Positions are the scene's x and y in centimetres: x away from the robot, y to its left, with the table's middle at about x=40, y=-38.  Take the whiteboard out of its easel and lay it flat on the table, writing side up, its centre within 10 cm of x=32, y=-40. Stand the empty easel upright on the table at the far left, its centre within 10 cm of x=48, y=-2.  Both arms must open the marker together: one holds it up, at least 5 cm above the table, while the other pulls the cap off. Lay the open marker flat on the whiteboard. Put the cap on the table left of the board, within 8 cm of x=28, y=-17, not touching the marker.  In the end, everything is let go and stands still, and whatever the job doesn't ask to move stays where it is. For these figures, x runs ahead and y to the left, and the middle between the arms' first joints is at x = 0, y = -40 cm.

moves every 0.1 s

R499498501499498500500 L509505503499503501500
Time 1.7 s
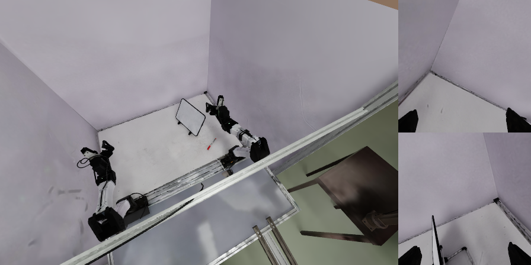C558 R531705448467514593589537525093 L348708363448509585573453550094

R498497503497497500500 L519511506498507503500
R495500505494494499495 L538523515495514505500
R493500506492491498495 L553528523493520508500
R490499506489486498491 L566525529493525511492
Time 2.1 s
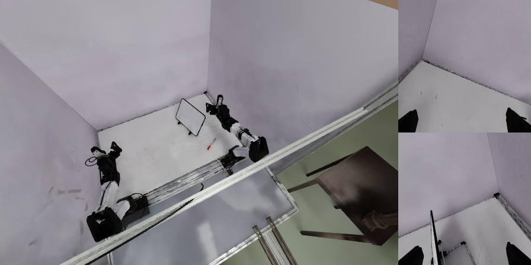C558 R531707449464521591589537527088 L360718367460515590580458543093

R488501505486482497494 L572523531494527513492
R486502503484479497489 L575522530495528514492
R484505501482476496493 L576521529496529514500
R482507499481475496489 L575509533500529514494
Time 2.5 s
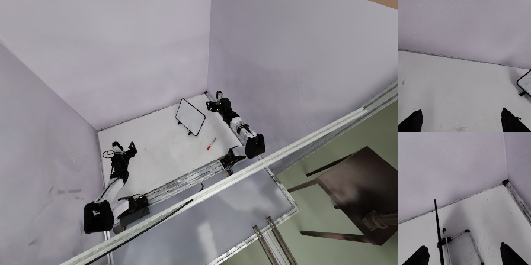C558 R529708453452536580586540533076 L384730376486523596593471521083

R482508497481474496493 L576498537503529514500
R482508496481473496490 L577497538503529514494
R483508494481473496494 L578494539504530513500
R484507494481473496490 L578499538503530512494
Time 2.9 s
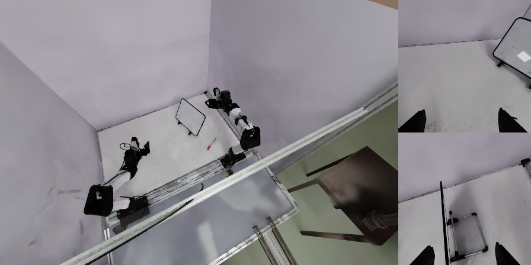C558 R526710456439552560579544542064 L407739385512531594598482493076

R485507493480474497494 L578509535500530511500
R485508492481475497491 L580513534499531511494
R486509491481476498495 L581513534499531511500
R482510487484477498494 L582513533498532510495
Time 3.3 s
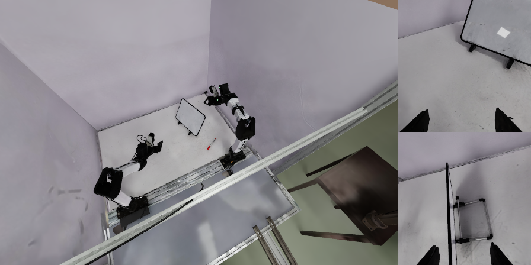C558 R521713458432563537572549549054 L431748394535539585593491466070

R479510486486479499500 L582516532497532511500
R480509487491484500500 L582519529495532511494
R481506492494489501500 L581523527494532511500
R484505492497493502500 L578525524494531510495
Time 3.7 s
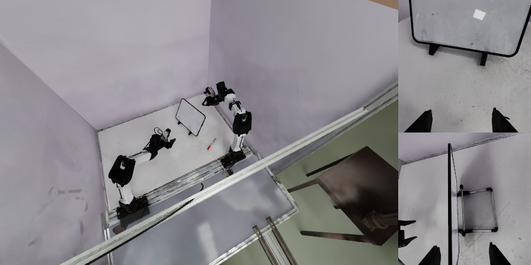C558 R518718458430568522568553552052 L455755405553548570580497440064

R486503495498495502500 L574528522493529510500
R493498495500497502500 L561527519494523508500
R498495494 L551525516495518506500
R498495495 L533518510497511503500
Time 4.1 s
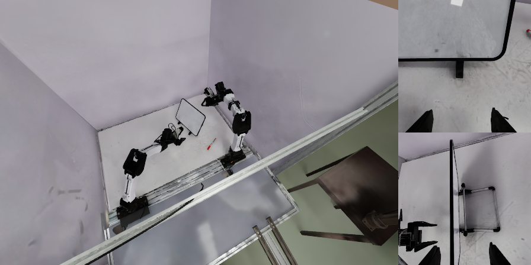C558 R517719457430568521567553552052 L474765412562556555567499426062

R498496495 L521511508498506501500
R498496494 L509499505500503500500
R498496495 L503488506502501499500
R498495494 L503483505503501498500
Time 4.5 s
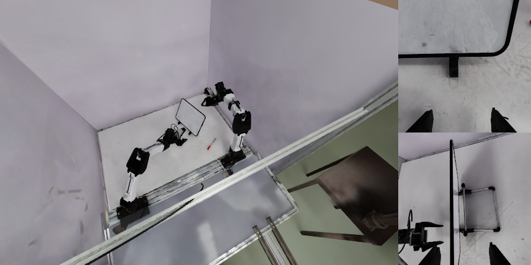C558 R517719457430568521567553552052 L475770413562559552565498424062

R498496495 L503483506504501498500
R498496495 L505483505504502498500
R498496494 L505483505504502498500
R498495494 L505483505504502498500
R498495494 L505483505504502498500
R498495495 L505483505504502498500
R498496495 L505483505504501498500
R498496495 L505484504503501498500
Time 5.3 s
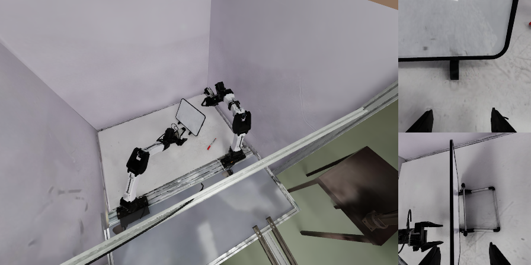C558 R517719457430568521567553552052 L476769413562558552565499424062

R498495494 L504487503502501498500
R498495494 L502489502
R498496494 L502490502
R498495494 L502491501
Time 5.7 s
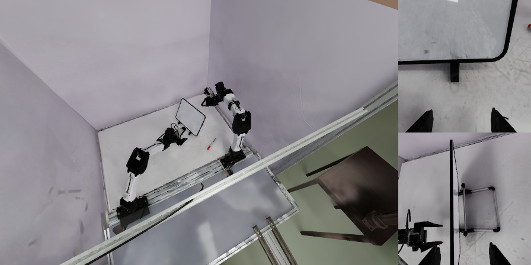C558 R517719457430568521567553552052 L476768414563558552565499424062

R498496494 L502491501
R498496494 L503491501
R498496494 L503491501
R498496495 L502491501
R498495494 L502491501
R498495495 L502491501
R498495495 L503491501
R498496495 L502491501
R498495495 L502491501
R489507496499498501500 L505497507
R481519497497498500500 L507503514502500499500
R467527499498498499495 L510518523
R457530503499498499495 L511539526498499500500
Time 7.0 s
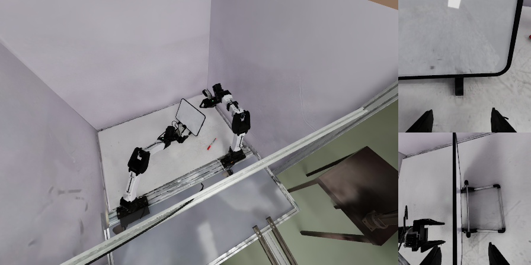C558 R511723455430569517566554553049 L479766419564554555565501424062

R456531509501499499495 L515550523496499501500
R459530513 L519547519495499502500
R466528515502503499500 L521530516496499502500
R470526515502503500500 L522516517
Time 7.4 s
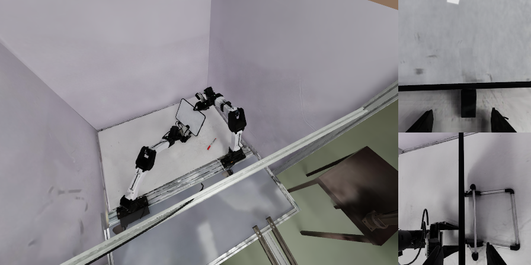C558 R499732456430570515565553554046 L484778426563556553564500424062

R476522513502503500500 L519509512
R480519512502503500500 L513512508497498501500
R486514510502503500500 L502514502496498501500
R489510508 L497509501497498500500
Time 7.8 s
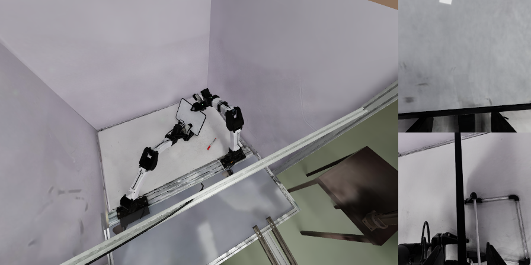C558 R494736459430569517565553554046 L489778429564555553564500423062

R492502505502501501460 L496506500498498500460
R495494503502500501460 L497505500498498500460
R496495502502500501471 L498505499498499500460
R497496502502500500494 L499503500499499499477
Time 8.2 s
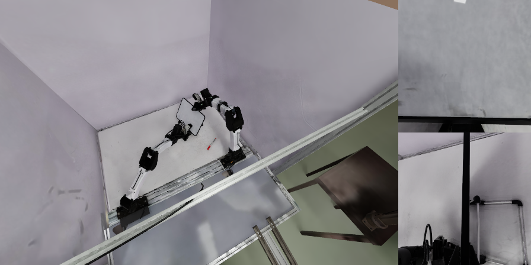C558 R493735460429568518565554554006 L488778429563556553564500423015

R497497502502500500494 L499503500499499499484
R497497502502500500495 L500503500499499499487
R497497503 L500503500499499499487
R497497503 L500503500499499499487
R497497503 L500503500
R497497503 L500503500
R497497503 L500503500
R498497503 L500503500
R498497503 L500503500
R498497503 L500503500
R498497503 L500503500
R498477506506499503495 L500503500
R497456509509498507495 L500503500
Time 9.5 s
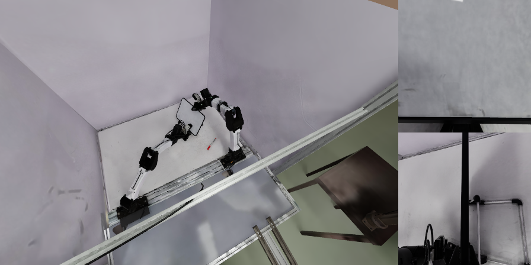C558 R493735459429568518565553554006 L488778429564556553564499423014

R501448513508498508495 L499502499
R504443516506498509495 L497502497
R509446512499497510495 L493498495
R513453509492497510495 L489493494501501502490
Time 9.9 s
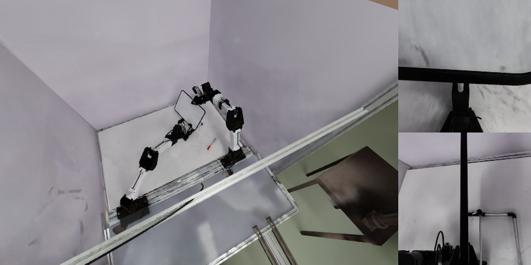C558 R493721464426563524563551558006 L489778430564554554565498424014

R515454503486496512495 L486488489
R515451497483495514495 L483483485499502502490
R511445489482494516495 L480479485499502502490
R508441484481494519495 L479475487
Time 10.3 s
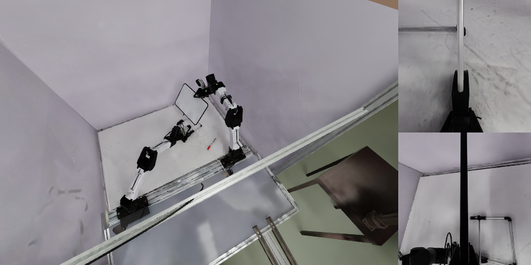C558 R498706470421558519558561553006 L486778425564556553564498423014

R502445477480494520495 L476471486
R498451472478494520495 L473467484
R490465462481494517495 L465463477503501500490
R485474455485494515495 L458460472504500500490
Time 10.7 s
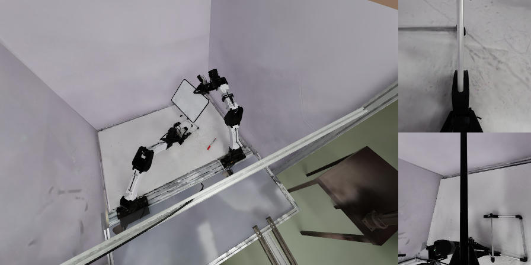C558 R498697467415551511550574545006 L478777417563559551565496424014

R483486453490497512495 L445461469505497500490
R482482453496499512495 L437463469507494500490
R481472457502499514495 L425467472508489499490
R483470464505501514495 L418470476510485500490
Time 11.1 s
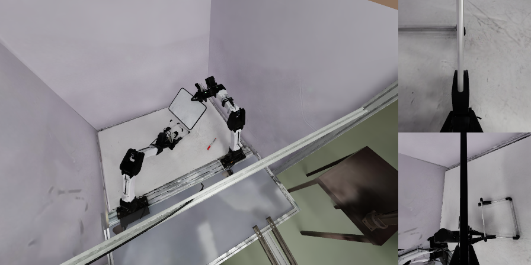C558 R492702453413549505547580536006 L458774404558562553571494430014

R484475471505502513495 L414472478510483500490
R484483472504503511495 L413473479511482501490
R483486472503503511495 L416474477512484501490
R483486471503503511495 L419475475512486502490
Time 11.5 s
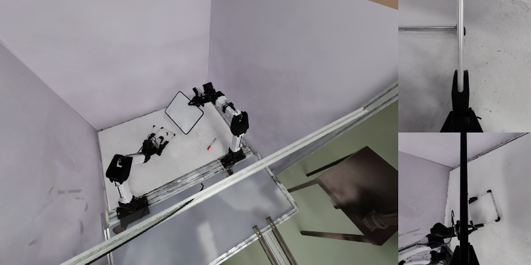C558 R487705444411546506545582534006 L431774394547562563584493445014

R481493466503504512495 L420475475512487502490
R478500462504505513495 L421476475511487502490
R473512456503506514495 L421479473511488503490
R469517454503507516495 L421482471510489504490
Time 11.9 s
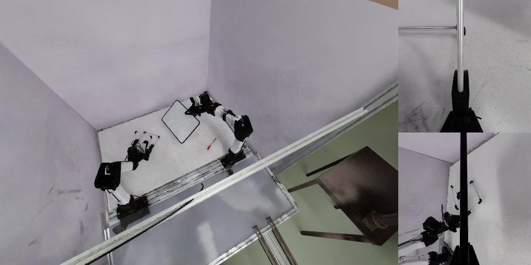C558 R480716429411545507545584531006 L404773384533560573593493464014

R466522456503508517495 L422487468508489505490
R464524460503510518495 L423490466506490505490
R464528462502511517495 L432498468505492505490
R464531463501512516495 L440506471504494504490
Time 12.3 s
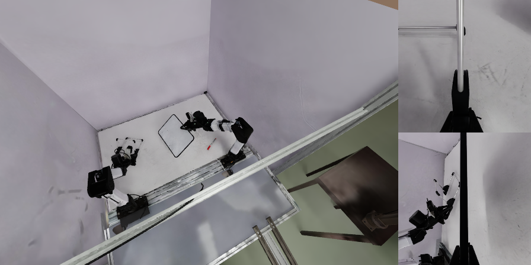C558 R471736411410544509544586527006 L377773374517559579598493483014

R470534471500512514495 L463515479503499504490
R479537478499511511495 L481521487503503504490
R490527495499510511495 L498522493503506504490
R496516507500509513495 L504520496503507504490
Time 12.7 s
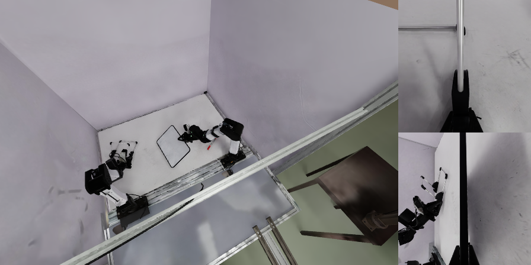C558 R465755400411544512545586522006 L369778372513557581599497486014

R501516513500507511509 L505517493500505502490
R506523511499505507500 L506515492499504500490
R507523510501504503517 L504509493497503500490
R508522509502504500516 L502505496497502501490
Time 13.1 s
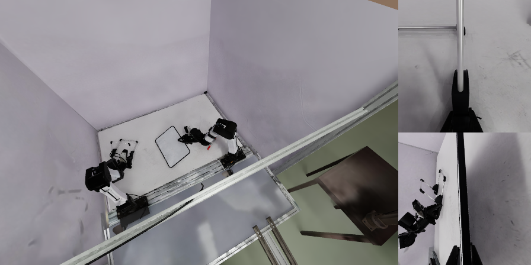C558 R465763401410540514543588521016 L369778373514553584599499484014

R505515506503503499531 L502505495496501501527
R501506504504502501521 L502506495496501501527
R500504503505501501533 L502506495496501501524
R499505503505500501521 L501505495497501501500
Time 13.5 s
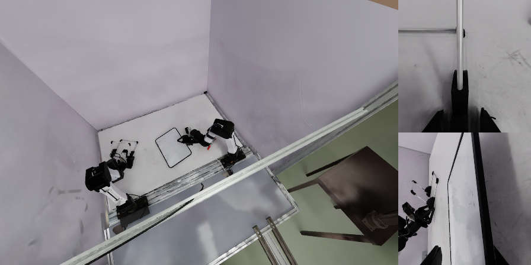C558 R466768402411543517546586521056 L369779373514554583599498484040

R506506505504499500526 L501502488497501501500
R512506507503499500514 L503500480496502500500
R521494515504499503509 L503495472496502500500
R530485520504499506500 L501488466497502500500
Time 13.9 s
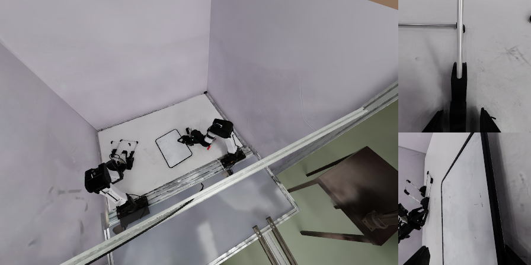C558 R469771404412545518548585522075 L369778369514555583599497486040

R528484521503499506500 L499487473498503502500
R520483516503499505500 L499491481498504502500
R508485506503497505500 L503499487497505501500
R505489499502496503500 L506505489497504500500
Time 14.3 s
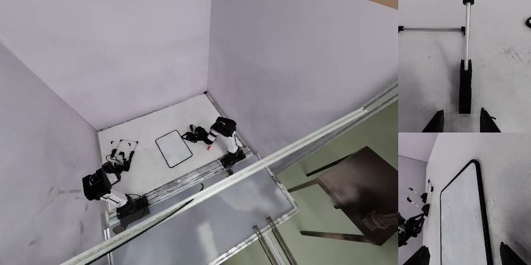C558 R475770411412543521547585522075 L367774366512554583599498487040

R504491496501496503500 L505503491498504501500
R504492496501497503500 L505502493498504501500
R504492496501498503500 L505502493498504501500
R504492497501498503500 L504502493498503501500
